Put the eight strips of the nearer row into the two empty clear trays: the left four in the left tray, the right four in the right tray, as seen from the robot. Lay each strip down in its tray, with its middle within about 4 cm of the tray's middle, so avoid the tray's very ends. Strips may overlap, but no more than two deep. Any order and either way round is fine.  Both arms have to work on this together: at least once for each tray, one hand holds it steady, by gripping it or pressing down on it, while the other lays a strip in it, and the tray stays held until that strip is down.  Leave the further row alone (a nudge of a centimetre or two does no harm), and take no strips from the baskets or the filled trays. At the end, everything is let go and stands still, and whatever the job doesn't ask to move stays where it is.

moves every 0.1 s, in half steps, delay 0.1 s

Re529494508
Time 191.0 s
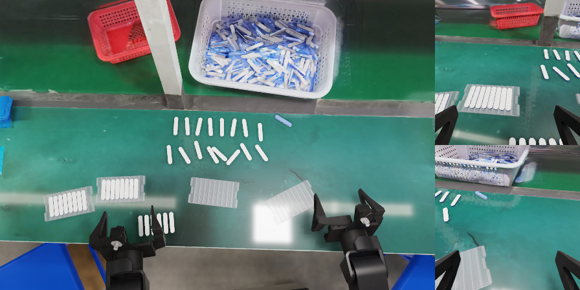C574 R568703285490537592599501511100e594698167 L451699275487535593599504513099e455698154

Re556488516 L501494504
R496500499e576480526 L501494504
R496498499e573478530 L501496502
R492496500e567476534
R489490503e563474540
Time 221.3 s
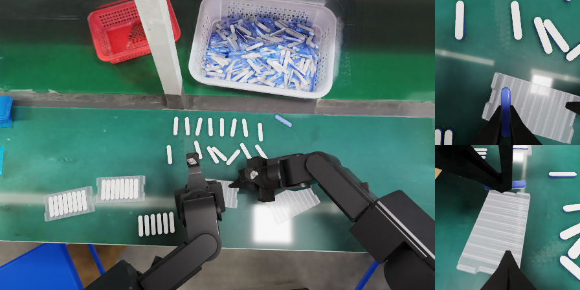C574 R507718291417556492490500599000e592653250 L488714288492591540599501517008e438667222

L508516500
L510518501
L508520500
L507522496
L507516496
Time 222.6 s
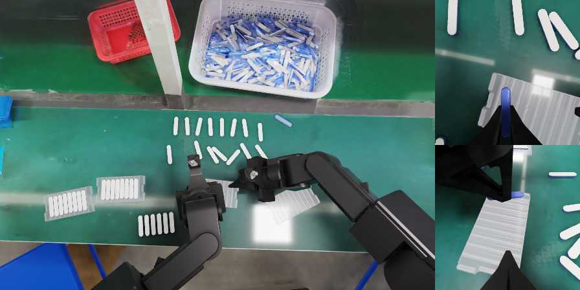C574 R507718291417556492490500599000e592653250 L489717288492591540599501517008e439669221

L501506498
hold
hold
hold
hold
L499500502500500500509
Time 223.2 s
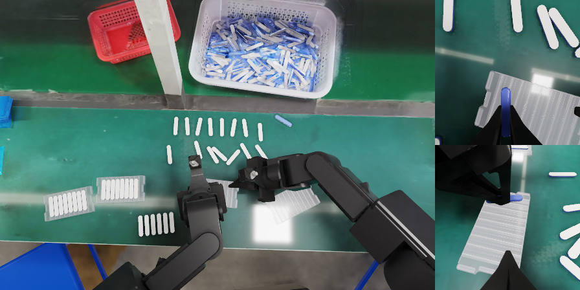C574 R507718291417556492490500599000e592653250 L489718288492592539598501517008e440669221

L500500500500500500509
L500500500502500501506
hold
hold
hold
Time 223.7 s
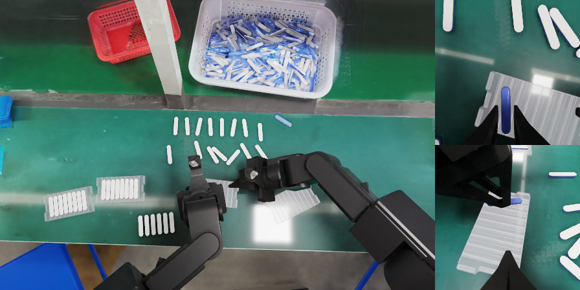C574 R507718291417556492490500599000e592653250 L489718288492592540598501517016e440669221

L496470507
L490442512504500501500
L477432529508502502514
L464432546510504503514
L440462549503502503508
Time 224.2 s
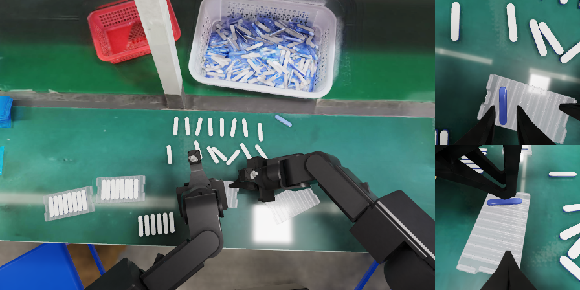C574 R507718291417556492490500599000e592653250 L488710291493591541599500516028e438665224

L432478553
L424482559501496502500e469460512
L422488560e471460512
L417490563502498507500
L423496556
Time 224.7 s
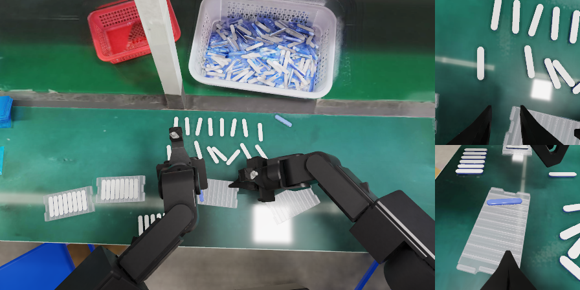C574 R507718291417556492490500599000e592653250 L478707303497592540599499511029e433659226

L427502549499496504500
L435504543
L448502526501494504500
L469512514
L485518508
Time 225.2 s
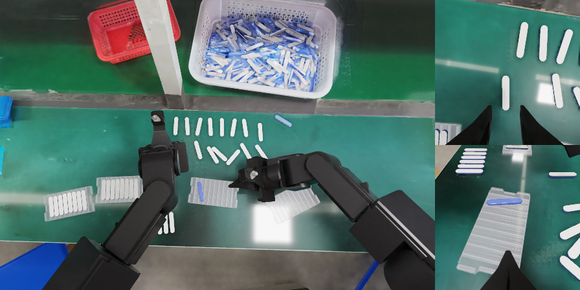C574 R507718291417556492490500599000e592653250 L469710310495591540599500512029e432656228

L489526503
L493522502
L502522499
L505520497
L502516499
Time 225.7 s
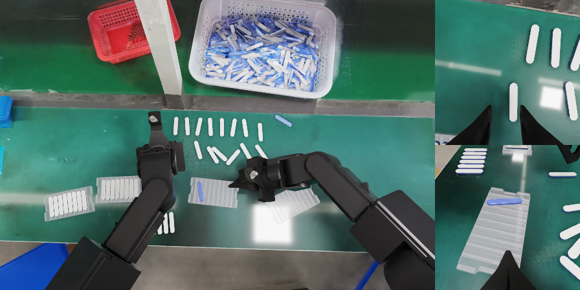C574 R507718291417556492490500599000e592653250 L467714312493591541599502513029e433657227

L501518498
L501518498
L502514499
L502508501
hold
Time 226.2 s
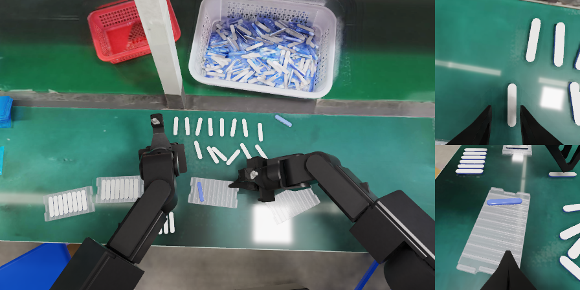C574 R507718291417556492490500599000e592653250 L468717311493591541599502513029e434658227

hold
hold
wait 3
L504504501501502498500
L506508502
L502510499
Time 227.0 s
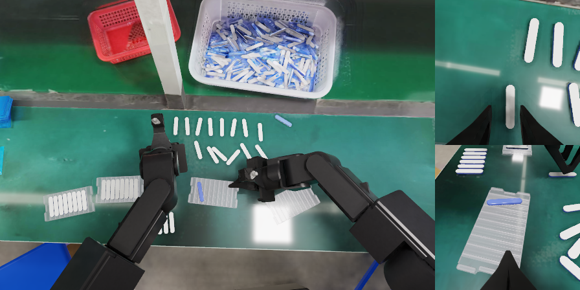C574 R507718291417556492490500599000e592653250 L468717312494591541599501512029e435659228

L505514497
L507516498496500499500
L505512497
L501510498
L496510499
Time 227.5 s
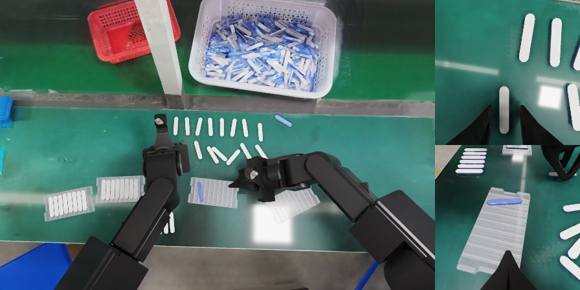C574 R507718291417556492490500599000e592653250 L469720312495592540599500512029e436659228

L498510499
L501508496
L501506496
L499504498
L499504498
L499504498
L499504498
L499504498
L499504498
L499504498
L499502498
L499502498
L499502498
hold
L499504498
hold
L499502498
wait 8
L501502498500500500479
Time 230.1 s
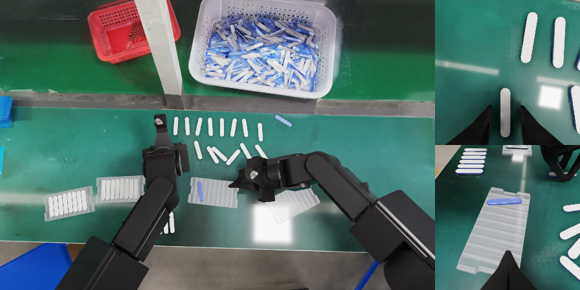C574 R507718291417556492490500599000e592653250 L469720312495592540599500512029e437659228

L501502498500500500479
L499500498500500500489
L500496500
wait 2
L494468507
L486438513504500501500
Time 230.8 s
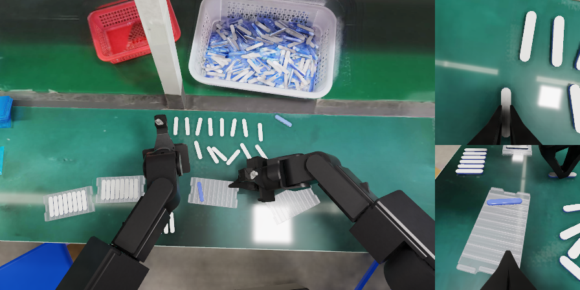C574 R507718291417556492490500599000e592653250 L470720311496592538599499512008e436659228

L495422509509500498493
L506420500509498497493
L534432483507500496493
L550444473507502496494
L543458475507504496493
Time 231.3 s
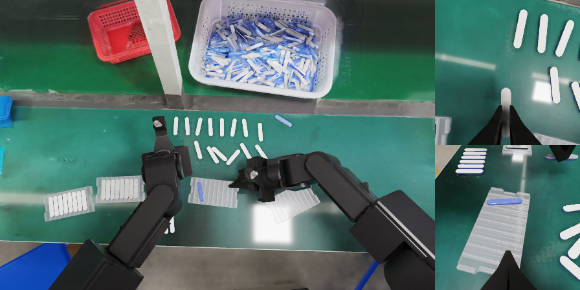C574 R507718291417556492490500599000e592653250 L474709306498592539599495516007e433659226

L541474466507504498493
L540484456504500499494
L550486452
L555484456505504497493
L560486453505502497493
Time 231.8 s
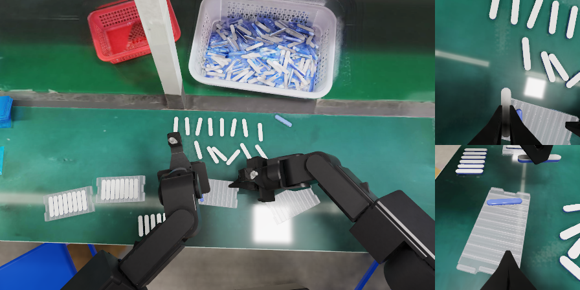C574 R507718291417556492490500599000e592653250 L483707295499592540598493518007e434662224

L551490463505504497494
L552494474504506495494
L541496481504502495494
L530510490
L523518499504504499494
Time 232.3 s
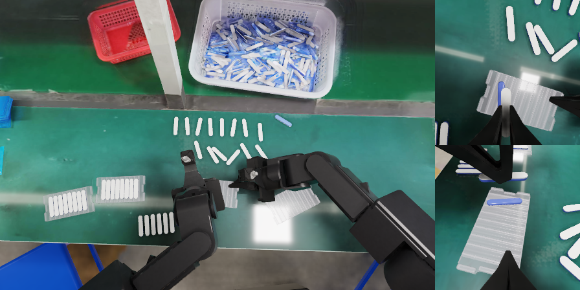C574 R507718291417556492490500599000e592653250 L491709287502592540598490519007e436666222

L513520504
L506516508
L503512509
L503508509
L503506511
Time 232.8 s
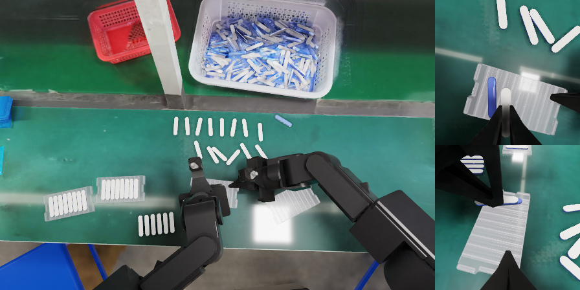C574 R507718291417556492490500599000e592653250 L493715286502591541598490517007e438670220

L503508509
L505508510
L506504508
L503498509
L503492511
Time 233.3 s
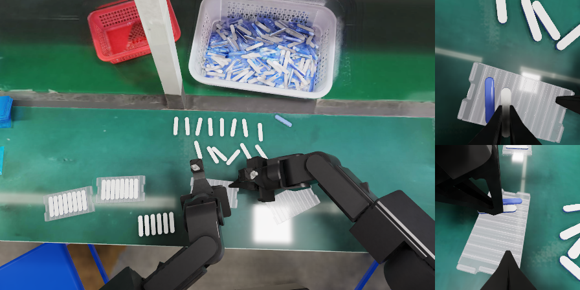C574 R507718291417556492490500599000e592653250 L494718286502591540598491517007e440671219

L503490511
L503490511
L503490511
L503490511
L503490511
L503490511
L502490509
L500494506
L501496504
L501496504
L501496504
L501496504
L499496504
L499496504
L499496504
L499496502
hold
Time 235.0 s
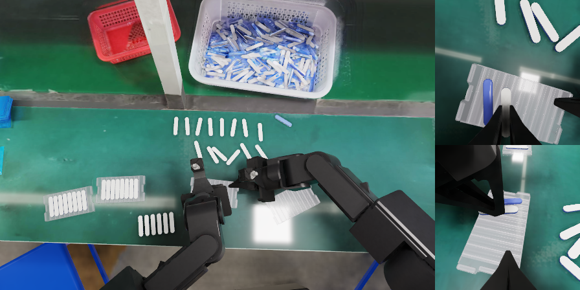C574 R507718291417556492490500599000e592653250 L494717287502591541598490518007e440671219

hold
hold
L500500500500500500514
L500498500500500500510
L500500500500500500508
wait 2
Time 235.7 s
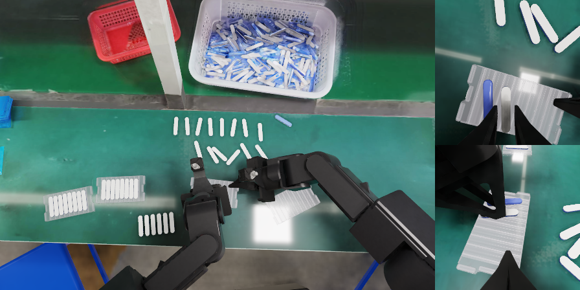C574 R507718291417556492490500599000e592653250 L494717287502591541598490518017e439670220

hold
L486472504502500501500
L472446509
L478448512508502500500
L462464524507498506513
L459476527498494508513
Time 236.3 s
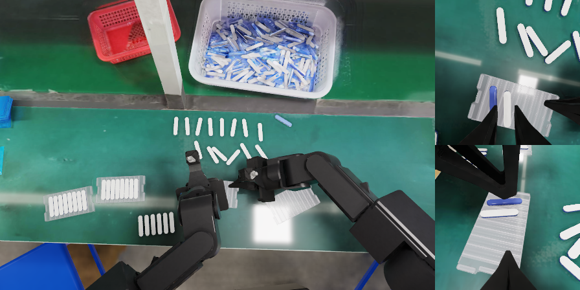C574 R507718291417556492490500599000e592653250 L492709290503591542598489517022e437666223

L454482551499492510508
L449484573501492511500
L460502559496492507500
L469506562496490507500
L486504569496492505500
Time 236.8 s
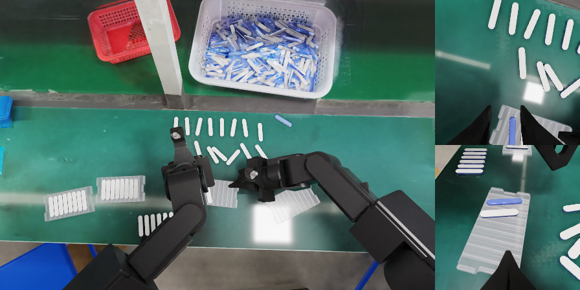C574 R507718291417556492490500599000e592653250 L482706303495591541597496523029e439660229

L489504566498494506500
L490512553498492508500
L495522544493490508500
R505478504 L519544527494492505500
R513458506 L534558512
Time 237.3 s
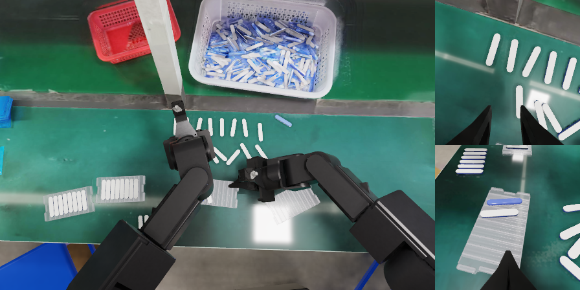C574 R507718291418557492490500600000e593653250 L484708318488591540596500527029e448656236

R510460507 L521548494
R517448511504506501500 L504546487494498500500
R521438506502510499500 L495544490
R539428501505510504500 L492536491
R560448495504510501500 L501526488
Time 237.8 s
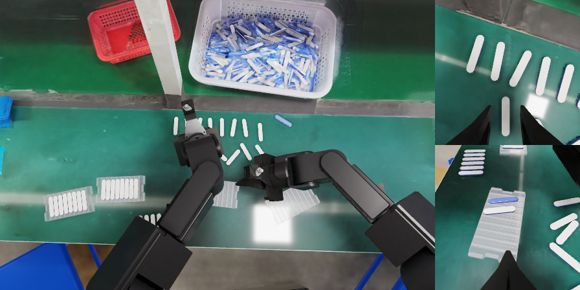C574 R514710291421561496496501600000e602652247 L486715318488591540596501528029e455657237

R550464492503506503500 L505514491
R549468496503504503500 L504512493
R555468497501506502500 L502512492
R564466496501506502500 L502512492
R577476500502510499500 L502510492
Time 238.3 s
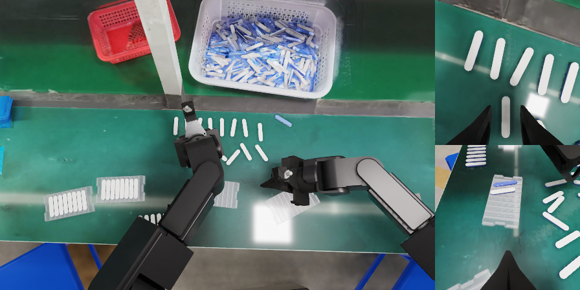C574 R530707289422563500502501600000e617650241 L486716318488591540596501528029e455657237

R573480499502508499500 L502512492
R564478494504506501500 L502512492
R564482496502508501500 L502512492
R568484495502510501500 L502512492
R550486500502508501500 L502510492
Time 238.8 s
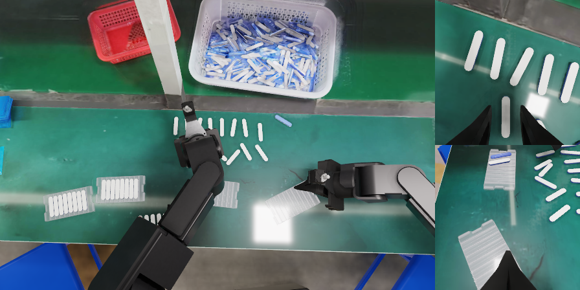C574 R548707288426567506509501600000e629647234 L486716318488591540596501528029e455658237

R534488499502508501500 L502510492
R522490502502510501500 L502508494
R507502498503506503500 L501504496
R500512500 L501504496
R493514504 L501504496
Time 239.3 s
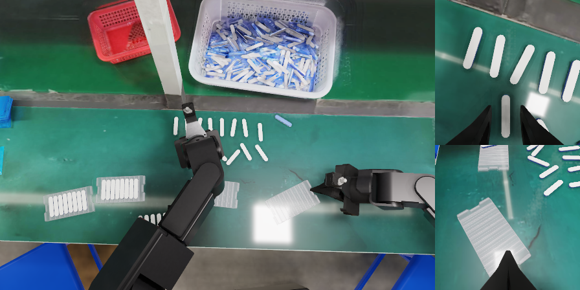C574 R555710286428568511515500599000e634647230 L486716318488591539596501528029e456658236

R493510508 L501504496
R489506509 L501504496
R488506507
R490506505
R490506505
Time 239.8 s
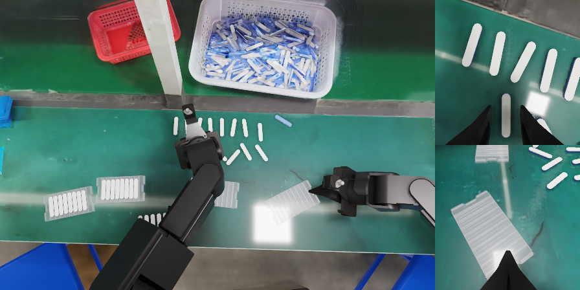C574 R555714287428568511515500599000e632649229 L487717317488591539596501528029e456658236

R490506505
R489502507
R490496505
R490492505
R493492504
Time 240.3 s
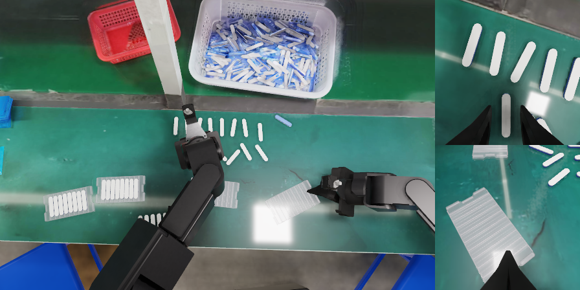C574 R554716287427568512516500599000e631650230 L487717317488591539596501528029e456658236

R491492503
R491492503
R492490506
R490490505
R490490505
R490490505
R490490505
R490490505
R493492504
R495492503
R497494503
R499494504
R498494501
R499496502
R497494503
R498494501
R499494502
R498494501
R499496502
R499494504
R499496502
R499494502
R499494502 L500504500
R498494501 L500510500
R499496502 L498514499
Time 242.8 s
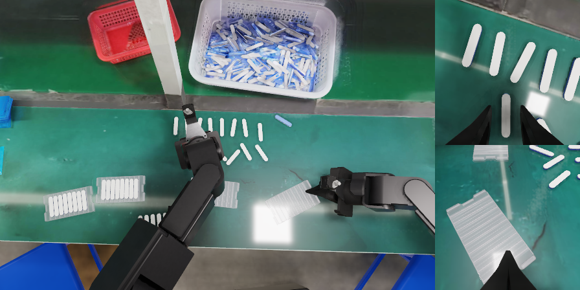C574 R553716287427567511516500599000e631650230 L487717318488591540596501528029e456658236

R499496502 L499520496
R499496502 L500524494
R498494501 L502526492
R499494502 L504518495
R499496502 L504512495
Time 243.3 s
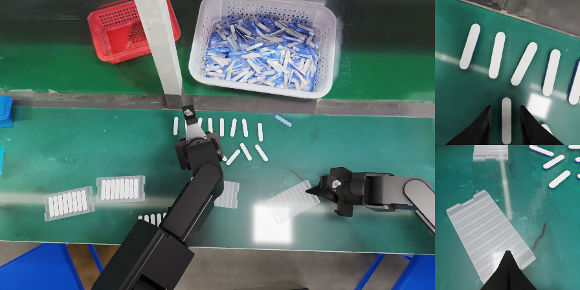C574 R553716287427567511516500599000e631650230 L486719318488591540596501527029e456659236

R499496504 L501510496
R499496502 L503510497
R499496502 L503508497
R499496502 L504508495
R499496502 L503508497
R499496502 L503508497
R498496501 L503508497
R499496502 L504508495
L504508495
L503508497
L505508497
L503508497
L503508497
L503508497
L503508497
L503508497
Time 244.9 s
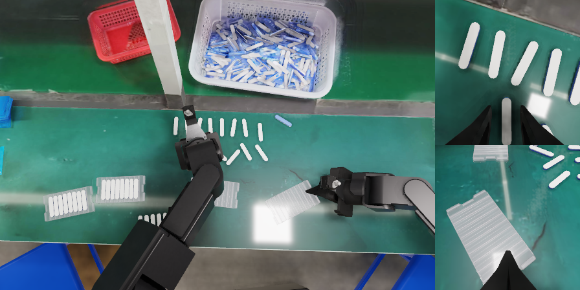C574 R553716287427567512516500599000e631650230 L486720318488591540596501528029e456659236

L503506497
L501504496
L501504498
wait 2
L501502498500500500479
L501502498500500500479
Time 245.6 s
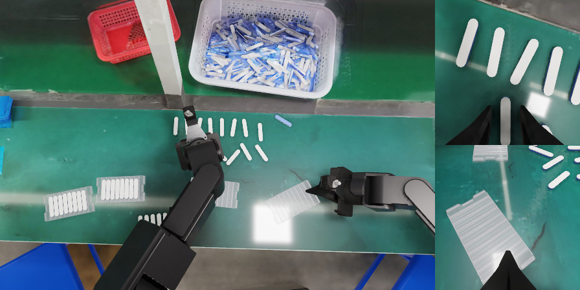C574 R553716287427567512516500599000e631650230 L487720317488591539596501528019e457659236

L501502498500500500489
hold
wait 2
L493474504
L485446510504500501500
L492426498506504502493
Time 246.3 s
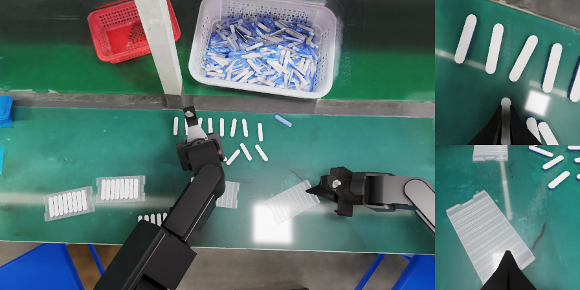C574 R553716287427567512516500599000e631650230 L488719316490592537596499528008e455659236

L495422482505508504493
L508438465507510504494
L525456451508510502494
L532470443506512502494
L528488433501512502493
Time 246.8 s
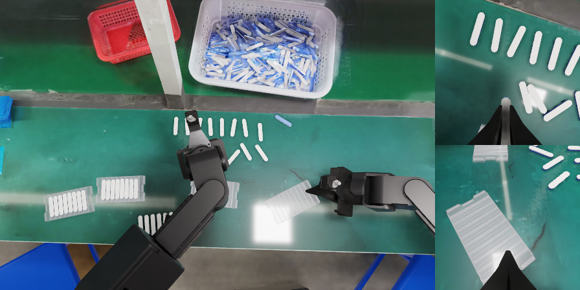C574 R553716287427567512516500599000e631650230 L491707306491592539597499525007e448659234

L523496430501510502494
L521494437503510503494
L519502443501510502494
L514508452501510502494
L502506471501508502494
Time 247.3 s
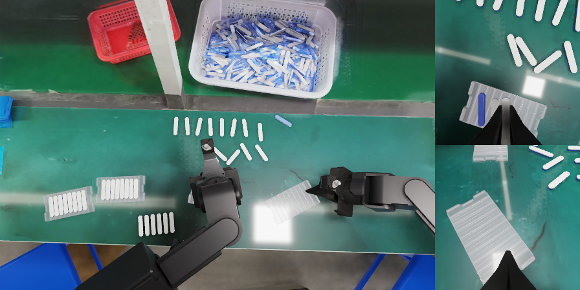C574 R553716287427567512516500599000e631650230 L498708292493592539598499519007e446662230

L495518488
L491524502e497502497
L492532498e501506496
L491526502
L491522502
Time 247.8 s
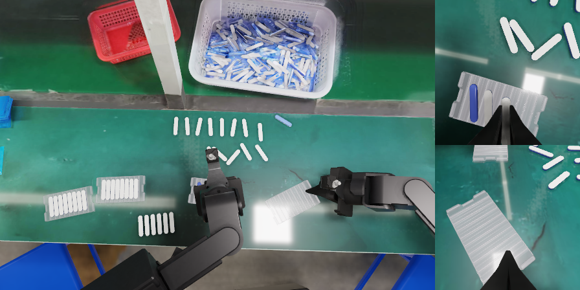C574 R553716287427567512516500599000e631650230 L499713290494592539599499517007e445664228

L491520502
L496518501
L499516502
L501514502
L501508502
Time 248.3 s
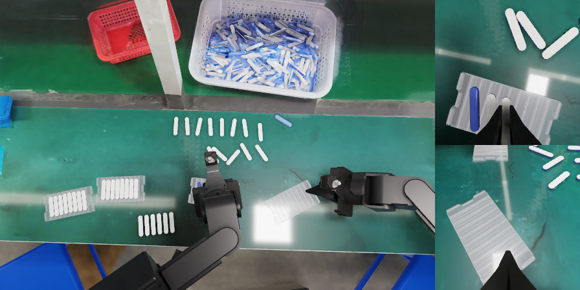C574 R553716287427567512516500599000e631650230 L498717290492591540599501517007e446666227

L499504502
hold
hold
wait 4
L501498502500500500514
L501498502500500500514
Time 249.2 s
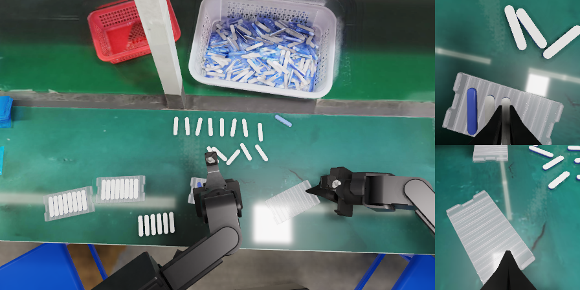C574 R553716287427567512516500599000e631650230 L498718290492592539598501517008e447667227

L499498502502500501512
hold
hold
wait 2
L494472505
L487446509504500501500
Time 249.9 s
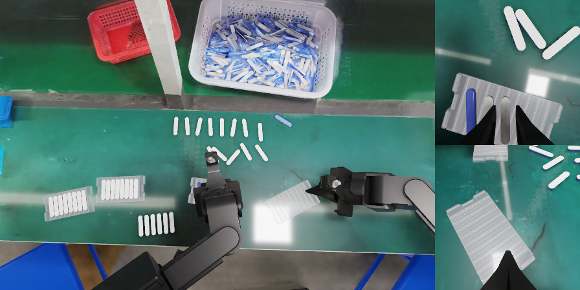C574 R553716287427567512516500599000e631650230 L498718289492592537598501518020e447665228

L491432531506488502500
L488432549507476504500
L493460565503472503500
L508484573499472502500
L501496552499478502500
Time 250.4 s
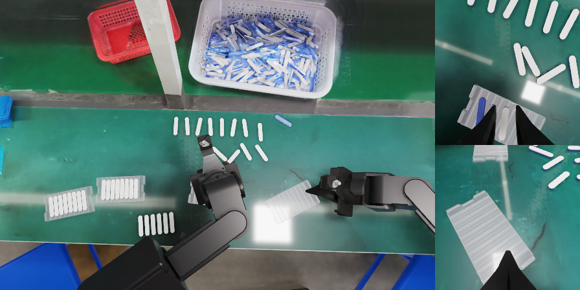C574 R553716287427567512516500599000e631650230 L498707300486591538594500535020e452660234

L489504543499474502500
L488514540500468500500
L494528527496478499500
L507530511496494499500
L495530503
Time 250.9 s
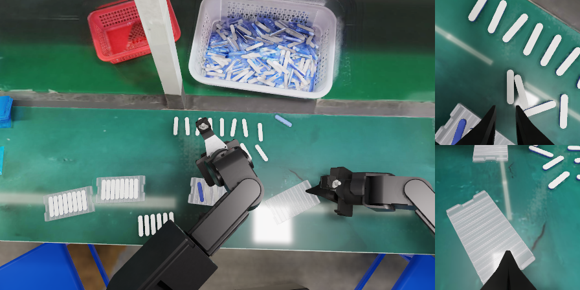C574 R553716287427567512516500599000e631650230 L498709308480591537587500549020e464659237

L494530498
L502530492
L506524493
L504520495
L501522496
